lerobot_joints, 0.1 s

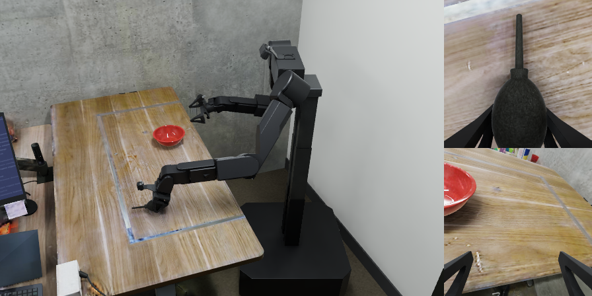R joints 3 12 4 -105 6 3 33, 561 -234 71, 93 0 -36, 11 -95 31, 99. L joints 38 -33 -14 52 34 -4 -69, 671 452 23, 34 3 -94, 10 -99 0, 49. Torso joints 20. Base. Camera 404 1797 1234, 0 -83 -56, -100 0 0
{"right_j1.pos": 3.0, "right_j2.pos": 12.0, "right_j3.pos": 4.2, "right_j4.pos": -105.0, "right_j5.pos": 5.6, "right_j6.pos": 2.9, "right_j7.pos": 32.7, "right_grip.pos": 99, "left_j1.pos": 38.0, "left_j2.pos": -32.6, "left_j3.pos": -13.7, "left_j4.pos": 51.9, "left_j5.pos": 34.1, "left_j6.pos": -4.1, "left_j7.pos": -68.9, "left_grip.pos": 49, "t1.pos": 20.0, "forward.pos": 0.0, "left.pos": 0.0, "turn_left.pos": 0.0}

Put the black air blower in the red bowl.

{"right_j1.pos": 3.0, "right_j2.pos": 12.0, "right_j3.pos": 4.2, "right_j4.pos": -105.0, "right_j5.pos": 5.6, "right_j6.pos": 2.9, "right_j7.pos": 32.7, "right_grip.pos": 99, "left_j1.pos": 38.3, "left_j2.pos": -32.6, "left_j3.pos": -14.0, "left_j4.pos": 51.6, "left_j5.pos": 34.2, "left_j6.pos": -4.1, "left_j7.pos": -68.9, "left_grip.pos": 39, "t1.pos": 20.0, "forward.pos": -0.1, "left.pos": 0.0, "turn_left.pos": 0.0}
